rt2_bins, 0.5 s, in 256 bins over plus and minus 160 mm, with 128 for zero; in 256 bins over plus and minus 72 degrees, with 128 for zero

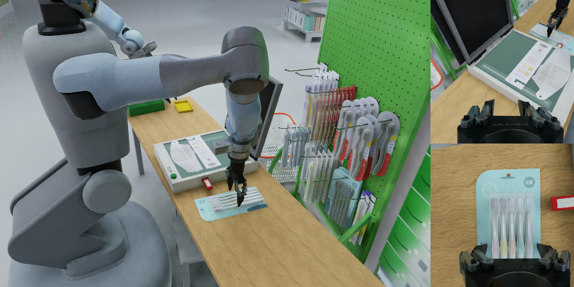R 401 -192 462, -3 1 -100, 14 99 0, 85. L 364 308 640, 35 -56 -75, -85 -53 0, 41. Camera -36 -909 1229, 38 75 -54, 89 -45 0

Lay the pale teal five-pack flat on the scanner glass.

0 128 128 121 128 128 128 144 128 128 128 128 128 128 153
